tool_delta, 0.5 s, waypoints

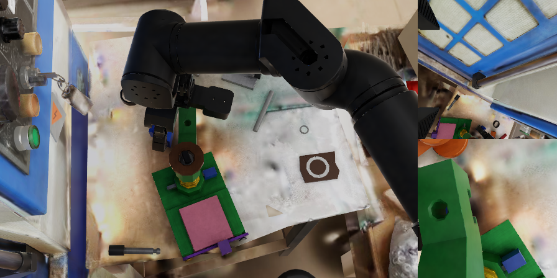R -98 1016 410, -9 100 2, -19 0 -98, 34. L -209 511 -73, -32 84 44, 81 0 59, 108. Camera 1039, 0 93 37, 100 0 0

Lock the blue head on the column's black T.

R497503431501499493466
